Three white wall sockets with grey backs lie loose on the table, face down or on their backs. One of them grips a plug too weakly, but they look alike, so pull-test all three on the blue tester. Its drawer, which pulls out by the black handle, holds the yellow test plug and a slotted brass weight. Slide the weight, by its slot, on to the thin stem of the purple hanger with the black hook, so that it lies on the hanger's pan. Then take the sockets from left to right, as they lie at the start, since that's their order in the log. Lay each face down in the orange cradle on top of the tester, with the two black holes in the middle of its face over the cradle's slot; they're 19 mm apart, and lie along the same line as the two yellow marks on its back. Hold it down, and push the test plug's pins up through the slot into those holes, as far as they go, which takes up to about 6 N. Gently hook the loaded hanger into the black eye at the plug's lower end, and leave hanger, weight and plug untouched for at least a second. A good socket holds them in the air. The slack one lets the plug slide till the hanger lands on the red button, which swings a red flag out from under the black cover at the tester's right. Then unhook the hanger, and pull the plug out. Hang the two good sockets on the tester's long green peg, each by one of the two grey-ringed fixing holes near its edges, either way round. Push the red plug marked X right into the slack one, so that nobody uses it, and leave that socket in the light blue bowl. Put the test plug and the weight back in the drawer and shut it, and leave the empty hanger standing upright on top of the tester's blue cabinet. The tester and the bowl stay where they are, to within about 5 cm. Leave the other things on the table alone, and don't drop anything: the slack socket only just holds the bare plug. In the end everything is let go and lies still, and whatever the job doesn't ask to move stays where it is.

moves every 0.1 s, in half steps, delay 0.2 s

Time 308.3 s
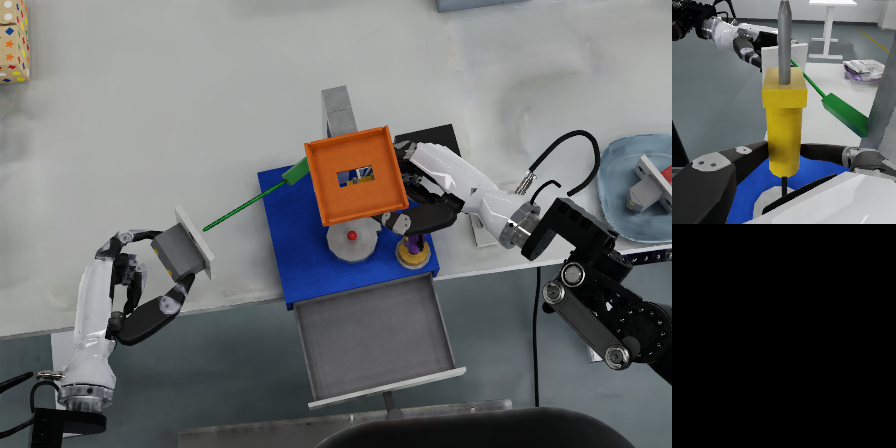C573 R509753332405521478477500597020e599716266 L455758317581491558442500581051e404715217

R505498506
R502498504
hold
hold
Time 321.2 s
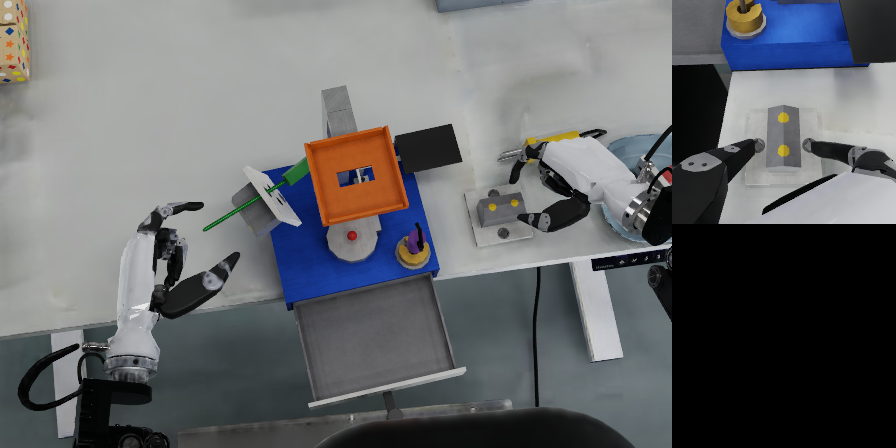C573 R555780342428568486481500598040e606712264 L466759324581490558442500581064e426730211

R496512500
R498524500
R496524498
R494524499
R494526501
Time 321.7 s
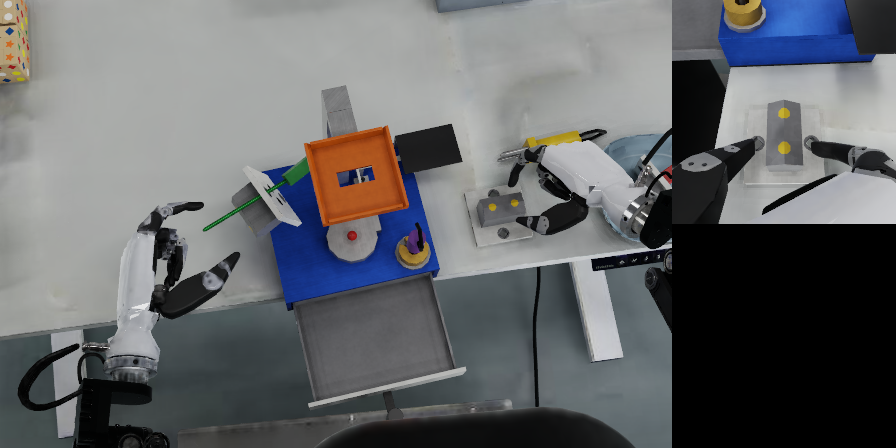C573 R555783341427567486481500598040e604714264 L466759324581490558442500581064e426730211

R496522502
R496508502
R496502502
R498498502502498500468
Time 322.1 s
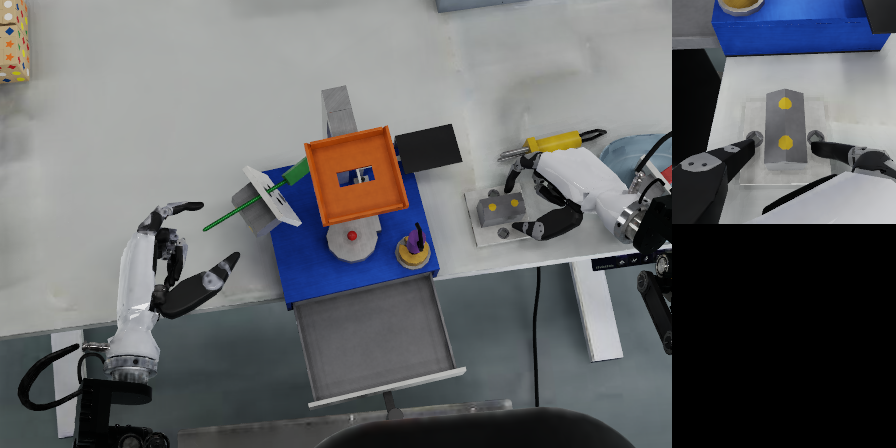C573 R554788341427567486481500598040e600716265 L466759324581490558442500581064e426730211

R498498502500498500468
R500498502500500500485
R500500502500500500488
R500500500500500500488
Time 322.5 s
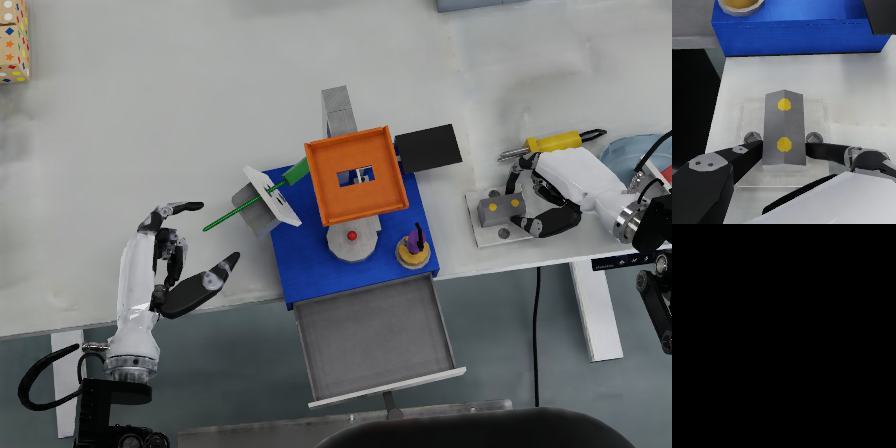C573 R554788341427567486481500598027e600716266 L466759324581490558442500581064e426730211

R500500500500500500488
R498488498
R496476496
R499472494
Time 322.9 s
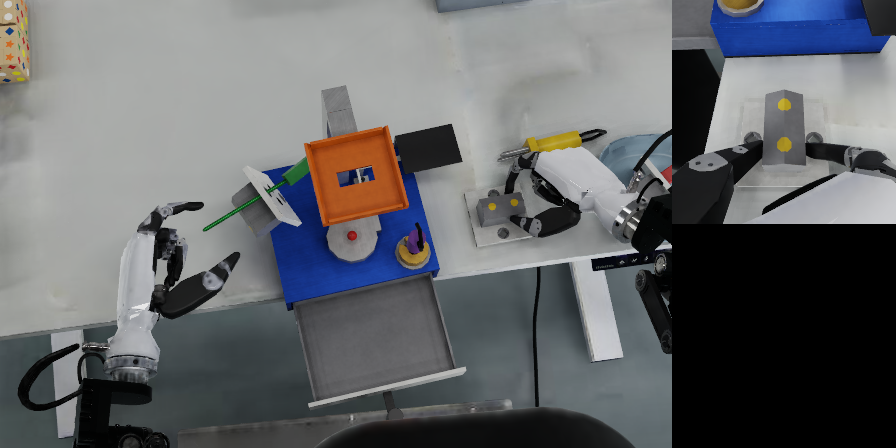C573 R554788341427567486481500598027e600716266 L466759324581490558442500581064e426730211

R501472494
R501472494
R500478496
R499478494
